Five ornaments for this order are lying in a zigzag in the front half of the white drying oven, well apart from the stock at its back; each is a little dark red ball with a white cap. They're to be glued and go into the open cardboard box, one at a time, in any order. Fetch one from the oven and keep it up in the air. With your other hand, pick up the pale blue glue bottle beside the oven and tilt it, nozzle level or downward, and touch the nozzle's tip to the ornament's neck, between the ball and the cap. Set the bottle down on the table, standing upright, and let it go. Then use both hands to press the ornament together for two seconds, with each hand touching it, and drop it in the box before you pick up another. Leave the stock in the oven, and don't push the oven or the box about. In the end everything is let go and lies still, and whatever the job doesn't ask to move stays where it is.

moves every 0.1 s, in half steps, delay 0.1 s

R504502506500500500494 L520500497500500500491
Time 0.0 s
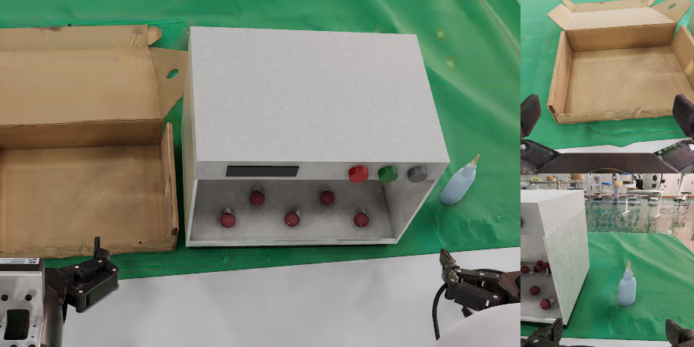C556 R598701363484549586598501518119e621624228 L463697356493545589400497494120e476626217

R505502512502498500494 L540500497498502500491
R509504519502498500488 L564502497496502498481e455488507
R514504523502500502491e495510518 L577502496494504500485e465494509
R509502517502500500494 L556498498498504498490
R509502515500498498491 L550496500498504498485
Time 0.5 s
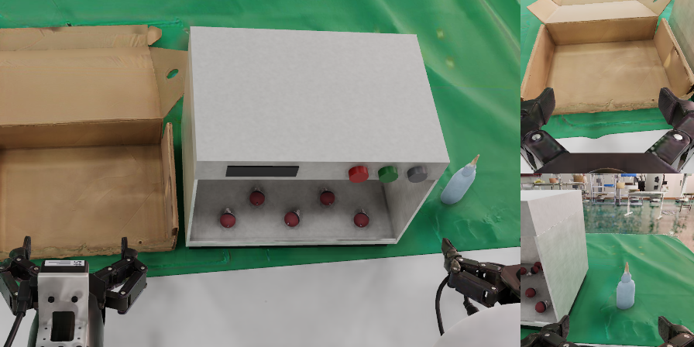C556 R599702366483548586598501519108e619625229 L473699355493548587400497493102e471624218

R507504519500498500493 L558502496494502498488e487504515
R510504523502498498488e489512517 L574498497494504498481
R509504521502498500491e483514517 L572496499496504498487
R510502521502498502488 L568498499498502498482
R510502521502498500492 L566498499498502498487
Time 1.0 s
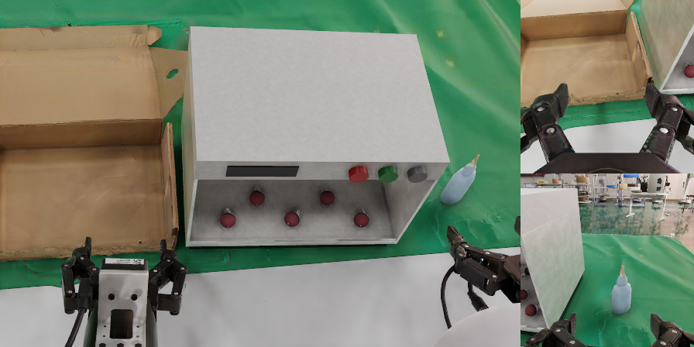C556 R601703370481547586598501521095e619627233 L487699354496552585400497496080e470625220

R509504519502500500490 L562498499500502498483
R507504519502500500493 L560498500502500498488
R507504519502498500492 L556504498502500498485
R507502519502498500494 L552506498502502498490
R507504517500500502493 L548508498502502498486
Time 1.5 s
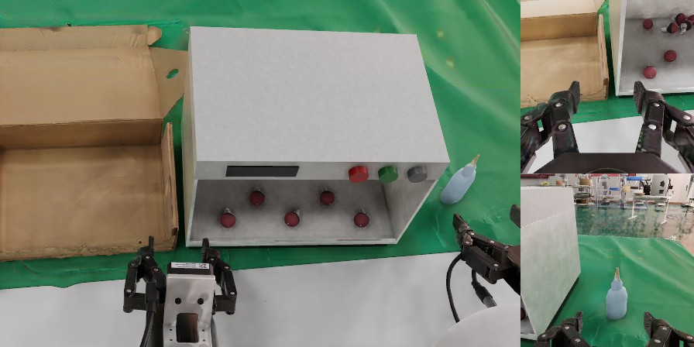C556 R604704375480546587597500523080e618630238 L504698354497551586400498498055e482629220

R503504516500500502495 L548508498502500498490
R503504516502498500495 L544508497502500498487
R501502516 L542508499502502498491
R503504514 L538510503502502498489e507508515
R499504514 L538510507502502498492e502510522
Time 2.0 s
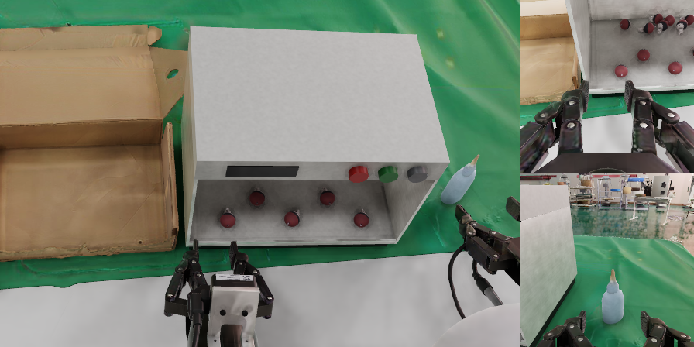C556 R605705378479545587597500524073e617631242 L513699354498548587400499498039e490630220

R497504512 L527510514502502500492
R495502512 L519512517500502500495
R495504510 L507510521
R495504510 L501508520
R496502506500498500500 L497506516e482508525
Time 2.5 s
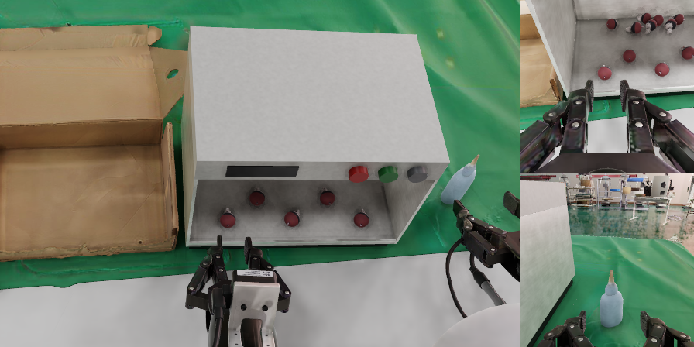C556 R605706381479545587597500523072e617632245 L520702357500548588400500500029e491632225

R496500506 L497506512e480508525
R498502506 L497506512
R498502506 L497506512
R498502506 L495506512
R498502506 L495506512
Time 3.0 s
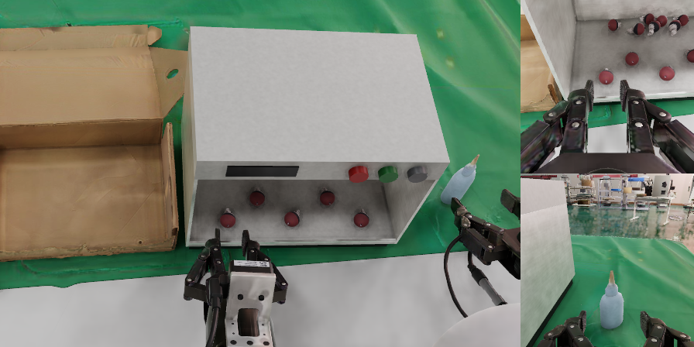C556 R604707382479545587597500524072e616632246 L519704360500548588400500500029e488634229

R498500506 L495506508
R496500504 L498504504e487502511
Le487502509
hold
hold
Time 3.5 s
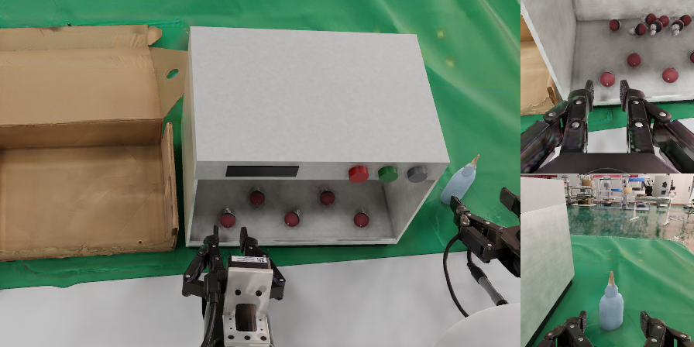C556 R604707383479545587597500524072e616632247 L519704361500548588400500500029e487634232

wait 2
L500504506
L499508514
L498514524
L500516532
R498504506 L501514534
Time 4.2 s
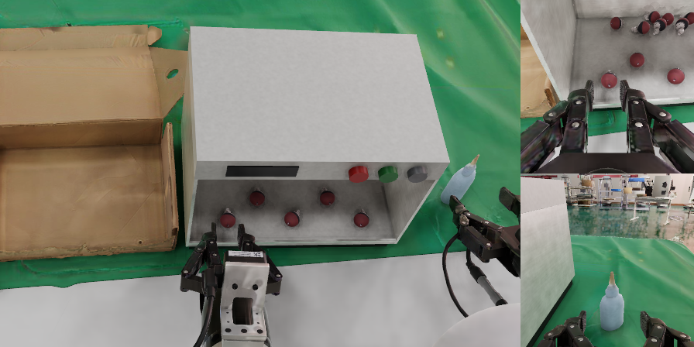C556 R604707383479545587597500524072e616633248 L518707364500548588400500500029e487635235

R497508514 L502514532
R495510520 L502510524e496506534
R496510524 L501506518e492504527
R496510524 L503502510502500500481
R498508524 L502502504502500500481
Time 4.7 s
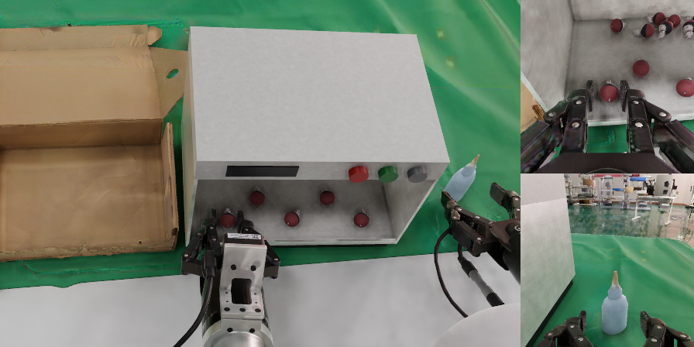C556 R602710387478545586597499525072e614634252 L518710371500548588400500500026e487637242

R498508522 L502500500500502500486
R499508520 L504498500500500500491
R499506516 L502498500500500500491
R499506514 L502500500500500500491e489500507
R501504512 L503488490e484498497
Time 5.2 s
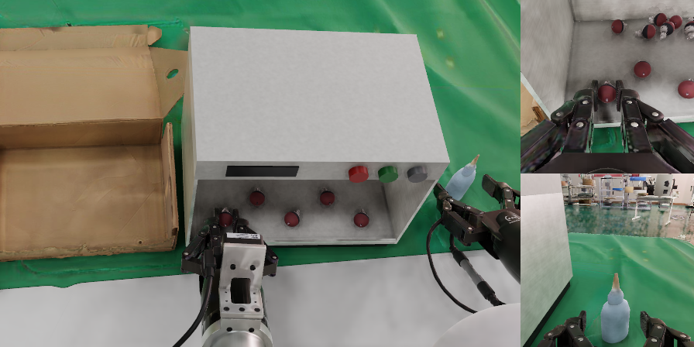C556 R601712391478545586597499525072e612634258 L518710371500547588400500499019e487637242

R501504510 L503476486
R501502508 L501478486
R502500504502500500460 L499482486
R502498502502500500460 L499484488
R504500500500500502460 L499486490
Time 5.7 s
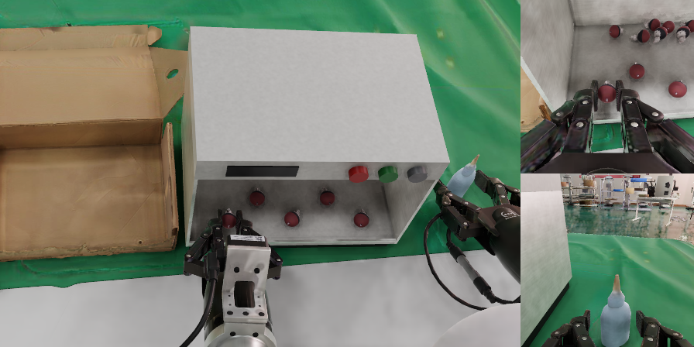C556 R601713393478545587597499525052e611635260 L519706368500547588400500500019e485636240

R504498500500500500467 L497488492
R504498500500500500472 L497490492
R502500500500500500472 L497490492
R502500500500500500472 L499490492
L498494494
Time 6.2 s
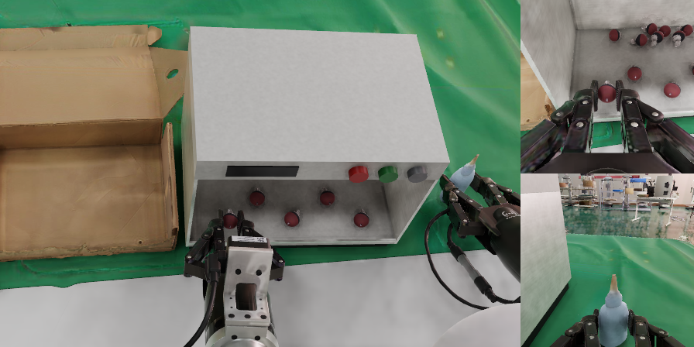C556 R601712393478545587597500525038e611635260 L519703366500547588400500500019e484635238

L498498496
L498502498
hold
hold
hold
hold
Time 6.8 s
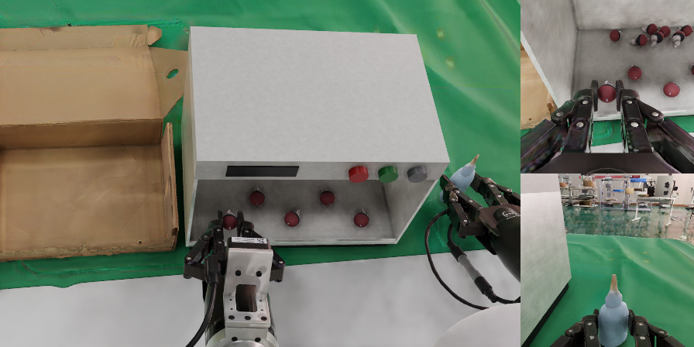C556 R601712393478545587597500525038e612635260 L518702366500547588400500500019e483635237

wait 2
R500490498500496494490 L499494490500504500490
R500480496503492490490 L499488480500506500490
R501468492505484482490 L502484470502510500490
R499462486506480476490 L507482462504514498490
R498464476508478473490 L511484461504516500490
R493470463510476473490 L519486461504518500490
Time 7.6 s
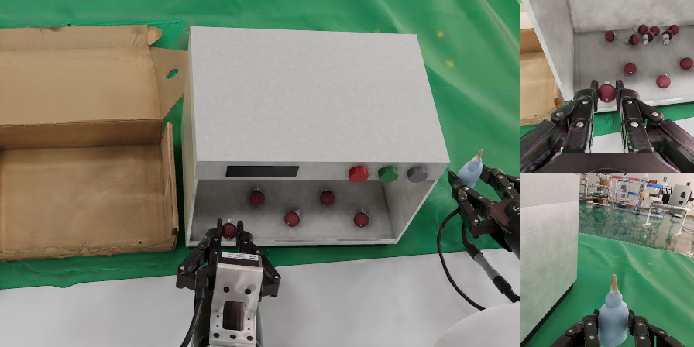C556 R601705391474545586592485536038e618633256 L518699360507545589400500507019e476632232

R493478453510474473490 L529486464504520498490
R498480452510474473490 L529492464504520500490
R500482452510476471490 L532492468506520500490
R498482450512476471490 L534494468504522498490
R496484448512476473490 L532498470502522498490
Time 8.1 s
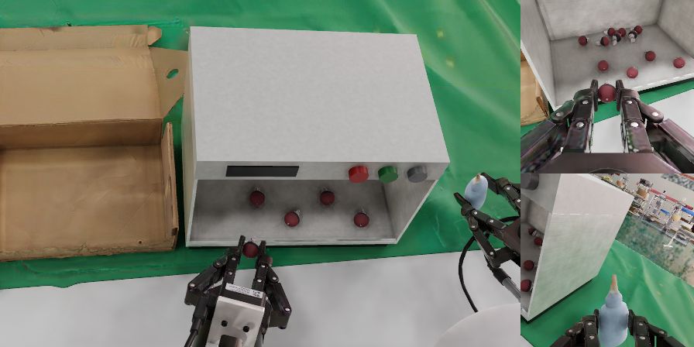C556 R599700380466544583574458553038e624630246 L525695352523541588403500525019e467628229

R500486448512476475490 L530498474504520500490
R498484448512476475490 L532496476504518500490
R498486448512478475490 L532500474502518500490
R494486451514476473490 L532498478500518502490
R493488453514476475490 L530498480500518502490
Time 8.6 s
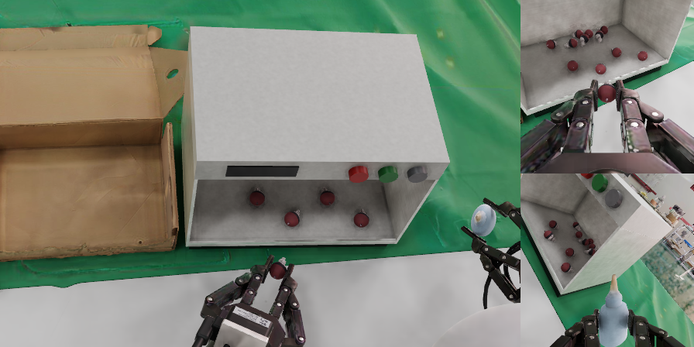C556 R598696367458544579547436561038e626626237 L533694346538539584409500541019e459624232

R489488459514476475490 L529494482500516500490
R487490461514476475490 L529496482500516500490
R482488467516476475490 L529494482500516500490
R480490468516476475490 L527494484500516502490
R474492474516476475490 L527494484498516502490
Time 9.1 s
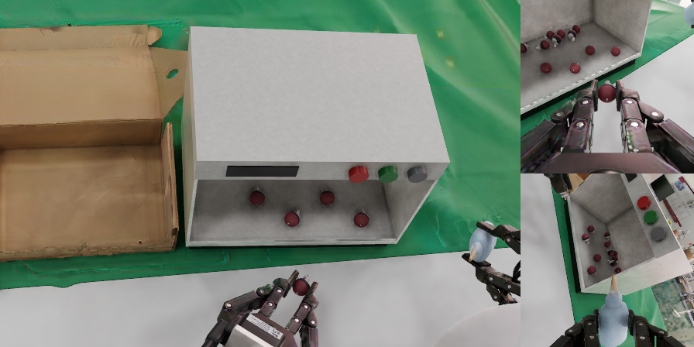C556 R594693357451544575516420557038e626624231 L540694341549540578415500553019e454622235

R470492478516476477490 L525494484498514502490
R465492485518476477490 L523494486500512502490
R461494489518476477490 L523494488500512500490
R452494494518476479490 L521496488498512500490
R448494500520476479490 L521496488498512502490
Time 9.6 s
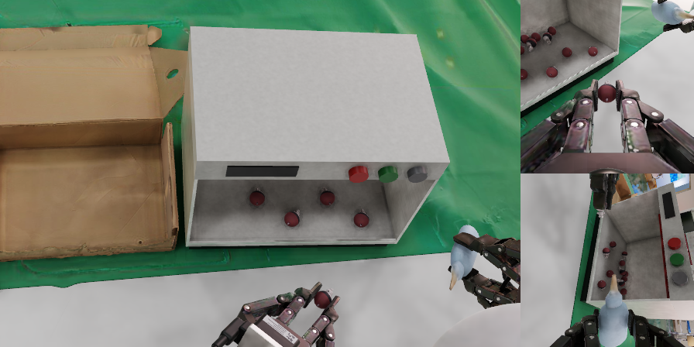C556 R586692352444544570485412544038e626623230 L546693337557541571422500563019e451621238

R447494508517478481490 L521496490500512502490
R447496512515478481490 L517494491500510500490
R451494514517480483490 L517496489500510500490
R455494515517482485490 L517496489500510500490
R457496511515484485490 L517496491500508502490
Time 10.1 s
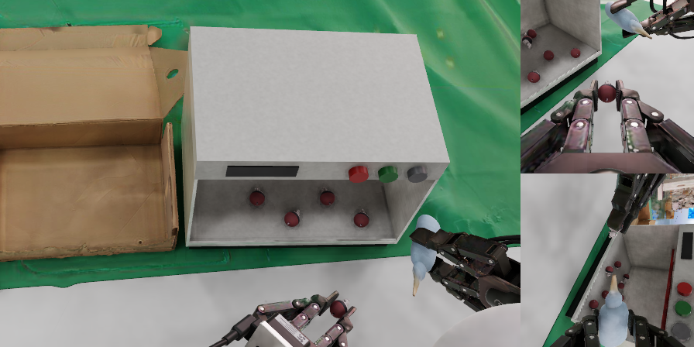C556 R573691354438544565462411525038e625625234 L551693335563542565428501570019e449620241

R459496511515484487490 L515498491500508502490e498500506
R459496509515484489490 L515496491500506498490e495498516
R463498507513486489490 L513496493502508500490
R466498505511486489490 L511500493500506500490
R467498506511488489490 L508500495500506500490
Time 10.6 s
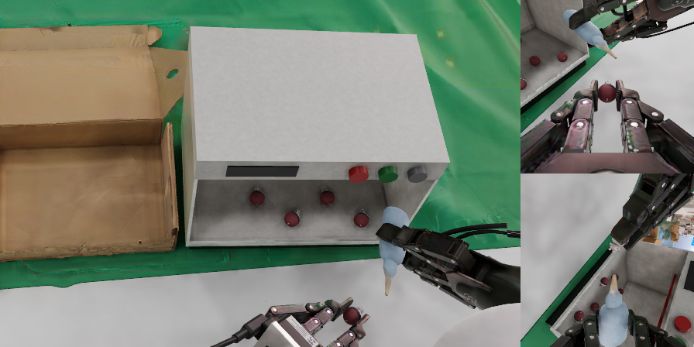C556 R564691355435545561449415507038e623627237 L554692332567543561433500574019e448619244

R479496507508494495490 L506500496
R482496503506494496490 L502500498
R482498501506492494490 L504500496500502500490
R486500501506494494490 L506500494
R488500497506496496490 L504500498
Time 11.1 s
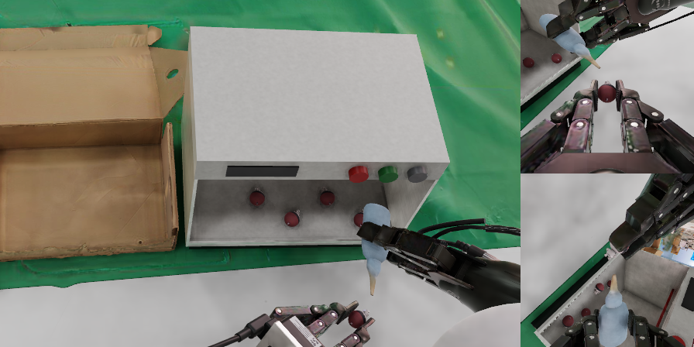C556 R559691355433545559443418498038e623628239 L556692332569543559435501576019e447619246

R488500495504496496490
R488500493504496498490
R491500491504494496490
R491502489504496496490
R492502493
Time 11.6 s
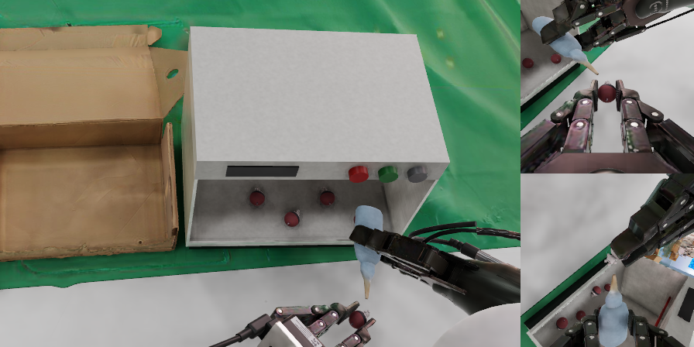C556 R557691354432544558441420492038e622628239 L556692331569543559435500576019e447619246

R496500498
hold
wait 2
R496498498
R492498495
R493500491
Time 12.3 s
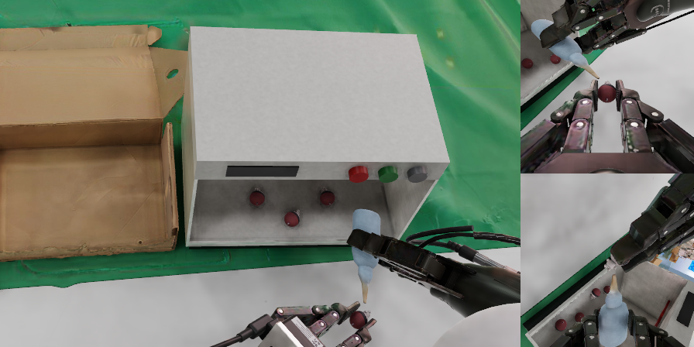C556 R556691353432544558440421490038e622628238 L556692331569543559435500576019e447619246

R497500490
R499502488
R501502490
R500502496
hold
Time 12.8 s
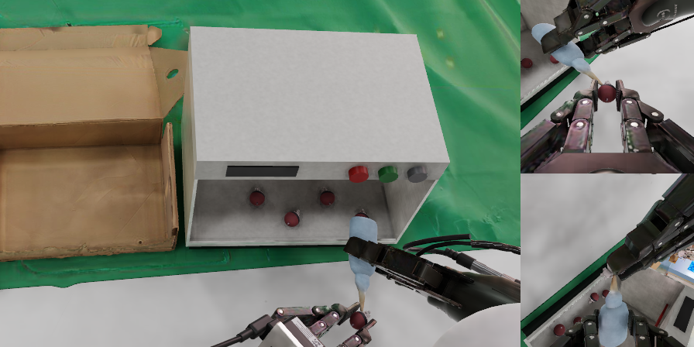C556 R555691351432544558440421490038e622628236 L556692331569543559435500576019e447619246

hold
hold
hold
hold
R500500498
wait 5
R501498510
R502496524
R512494527496504504490
R518494521491508507490
R535498513485516513490
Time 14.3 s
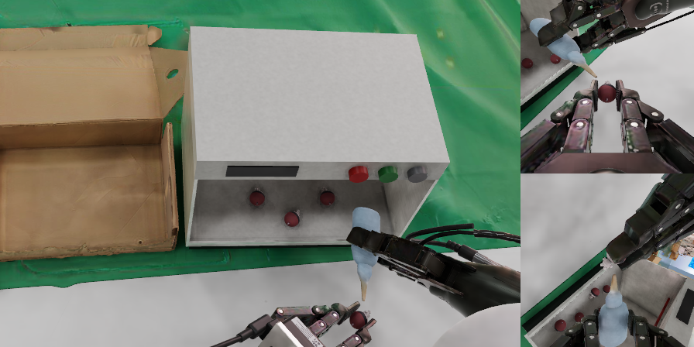C556 R556691354432544559442419493038e622628238 L556692331569543559435500576019e447619246

R547496510481522519490
R554502500479524518490
R556504496478524520490
R556502496478526520490
R556504496478526520490
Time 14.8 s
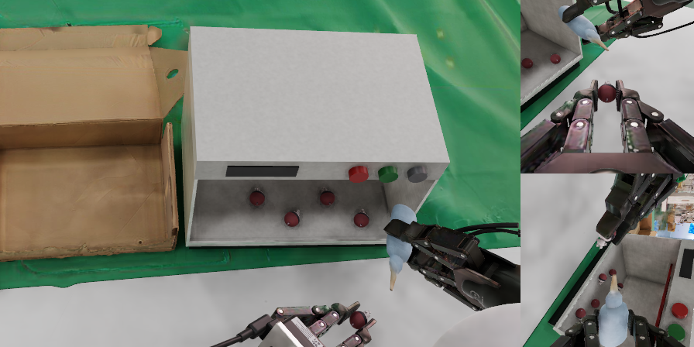C556 R567690355436543563456412516038e624627236 L556692331569543559435500576019e447619246

R552502496480526523490 L500500504502502502490
R554502498480526523490 L499500508
R550506500480524523490 L499500514504504504490
R548506506480524523490 L497502516506504504490
R543508511480526523490 L497500518506502504490
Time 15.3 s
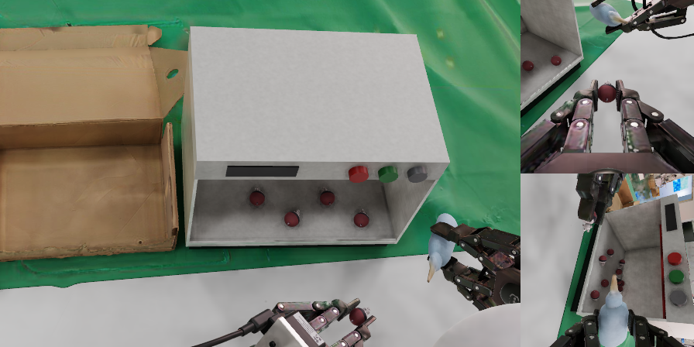C556 R581690355443543570485411543038e625624232 L556692333569543558437498577019e447619247

R541506515482526523490 L497502516506504504490
R537506519482526525490 L499500516504502502490
R534510523482526525490 L497502516506504504490e501502508
R532508530484526525490 L495504514504502504490
R527508536484526525490 L495504516504502504490
